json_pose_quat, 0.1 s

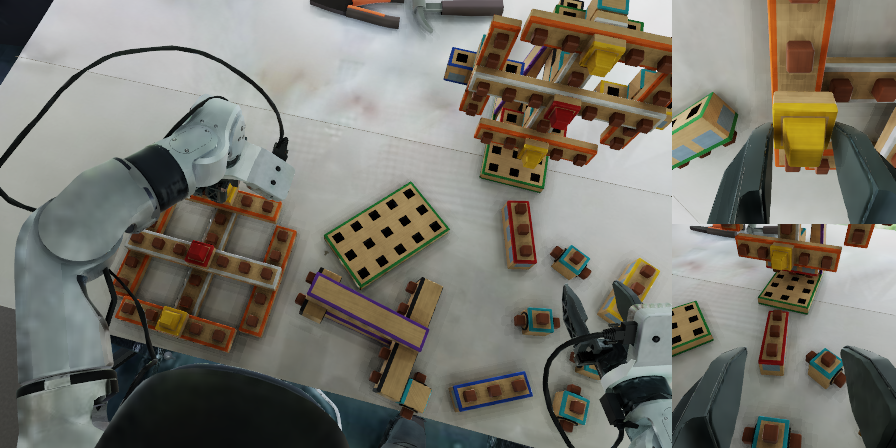R 296 -283 142, 91 28 -32, 29 -96 -1, 54. L 353 195 65, -1 18 -98, -100 6 2, 30. Camera 90 -33 687, 37 9 -92, 24 -97 0
{"right": {"position": [0.296, -0.283, 0.142], "rotation": [0.089, -0.804, -0.118, -0.576], "gripper": 0.054}, "left": {"position": [0.353, 0.195, 0.065], "rotation": [0.059, -0.684, 0.724, 0.067], "gripper": 0.030}}

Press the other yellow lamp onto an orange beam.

{"right": {"gripper": 0.056}, "left": {"position": [0.355, 0.198, 0.073], "rotation": [0.069, -0.690, 0.720, 0.039], "gripper": 0.000}}
